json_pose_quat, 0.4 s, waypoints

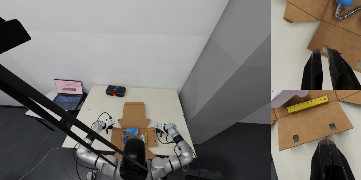R 290 -195 125, 13 44 -89, 97 -23 2, 0. L 305 217 127, 29 -43 -86, -89 -46 -7, 10. Camera -79 -15 1034, 69 4 -72, 5 -100 0
{"right": {"position": [0.290, -0.195, 0.125], "rotation": [0.139, -0.761, -0.604, -0.193], "gripper": 0.000}, "left": {"position": [0.305, 0.217, 0.127], "rotation": [0.110, 0.819, -0.508, 0.243], "gripper": 0.010}}

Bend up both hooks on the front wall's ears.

{"right": {"position": [0.255, -0.200, 0.121], "rotation": [0.167, -0.654, -0.725, -0.137]}, "left": {"position": [0.272, 0.221, 0.126], "rotation": [0.136, 0.732, -0.643, 0.180]}}
